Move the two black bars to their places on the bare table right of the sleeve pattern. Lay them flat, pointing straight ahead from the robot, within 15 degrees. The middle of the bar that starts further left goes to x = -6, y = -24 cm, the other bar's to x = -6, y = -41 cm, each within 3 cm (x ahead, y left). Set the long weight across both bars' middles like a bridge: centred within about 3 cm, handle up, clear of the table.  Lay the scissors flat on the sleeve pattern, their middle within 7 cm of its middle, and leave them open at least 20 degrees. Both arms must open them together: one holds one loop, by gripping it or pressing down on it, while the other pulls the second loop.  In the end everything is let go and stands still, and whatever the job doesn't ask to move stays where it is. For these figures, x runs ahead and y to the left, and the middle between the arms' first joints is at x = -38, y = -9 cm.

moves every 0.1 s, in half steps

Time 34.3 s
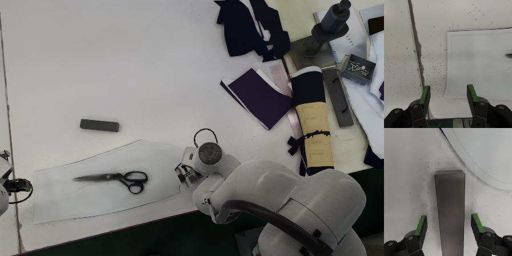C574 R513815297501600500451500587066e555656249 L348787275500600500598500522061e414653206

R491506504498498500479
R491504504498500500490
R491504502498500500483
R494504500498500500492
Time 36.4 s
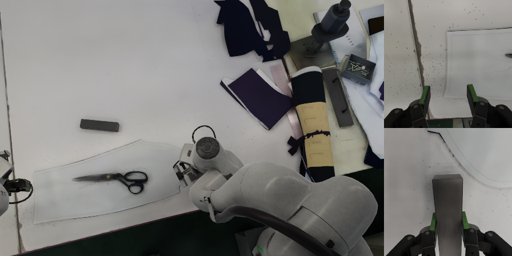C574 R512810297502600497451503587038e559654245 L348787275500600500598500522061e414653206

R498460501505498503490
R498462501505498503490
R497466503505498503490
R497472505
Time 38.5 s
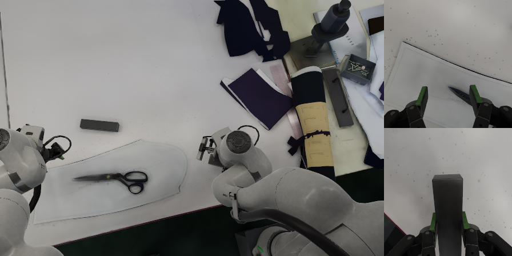C574 R534803301501600499532501595038e572651236 L375792302501600499573500569069e418656219

R591492508502594500490 L595556657500426502500
R590494510501594502490 L597558658501426502500
R590498512501594502490 L598558660502426500500
R587502513502594500490 L591556650500430500500
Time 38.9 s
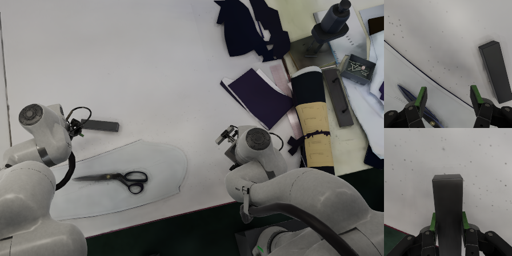C574 R548803302501600497572501569038e576650234 L391797322500600500543500590071e423661232

R585506515504594501490 L584554642500436500500
R573516514504586501490 L566548617498448500505
R561524513506578501490 L554542598498458500505
R543542511504554501490 L536536573498468500500
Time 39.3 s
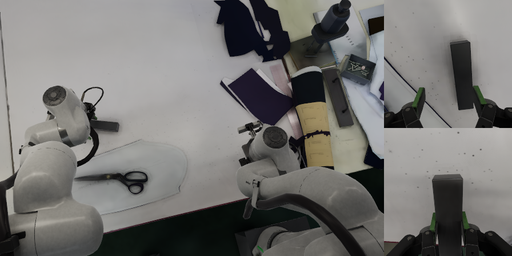C574 R559804304500600498594501533038e576650235 L402801336500600500518500598076e427668242

R531556510504532501490 L525530558498476500500
R517560508502514500490 L513524540498486500500
R508558508502508500490 L505520528500492500500
R504546509 L501518521
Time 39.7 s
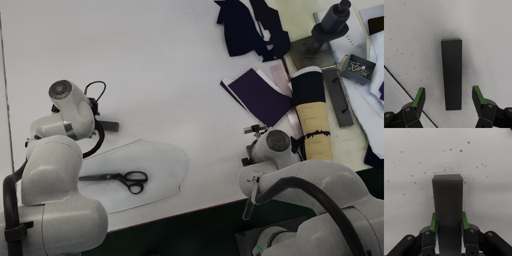C574 R562811303500600499597500525038e574651242 L404802340500600500511500599076e428670245

R501534511 L502518517
R499524512 L502516517
R497518514 L502516517
R497514514 L501516515
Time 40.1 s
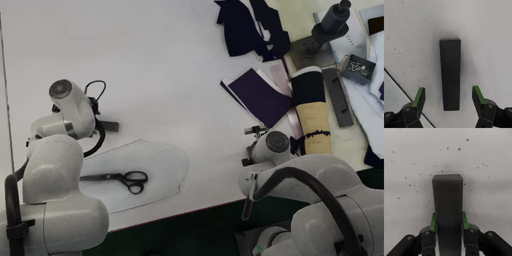C574 R562814303500600498597500523038e573653247 L405803341500600500510500600076e429671246

R497514514 L500512510
R495512511 L499508506
R495510511 L497502503
R496508509
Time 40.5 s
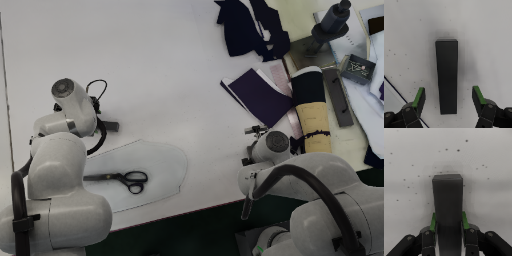C574 R562815304500600498597500523038e573653248 L405805343500600500509500600076e430673248

R496508509 L499496498
R496508509 L499496496
R496508507 L501496496
R497506505 L501498496
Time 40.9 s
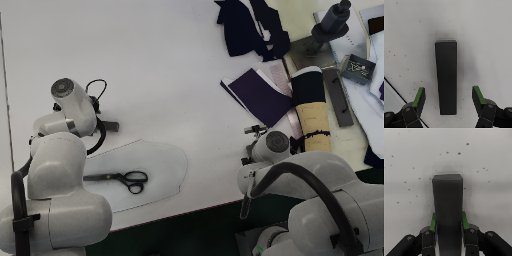C574 R562815304499600499597501523038e572653249 L404805343500600500510500600076e430673248

R498504501 L501498496
L501498496
L501498496
L501498496
L501498496
L501498496
L501498496
L501498496
L501498496
L501498496
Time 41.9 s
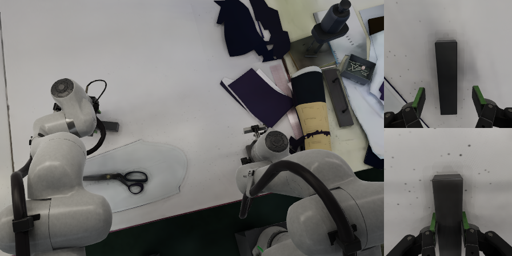C574 R562816305499600499597501524038e571654250 L405805343500600500510500599076e430673248

L501498496
L500498498
hold
hold
